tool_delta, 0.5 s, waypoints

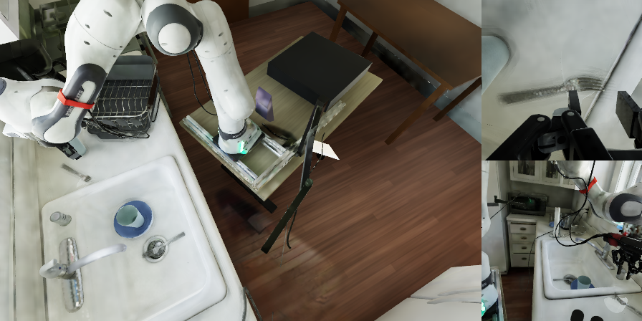R -619 724 433, -10 99 9, 74 13 -66, 37. Camera 904, 0 87 48, 100 0 0

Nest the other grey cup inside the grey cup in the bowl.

R501398528501500501500
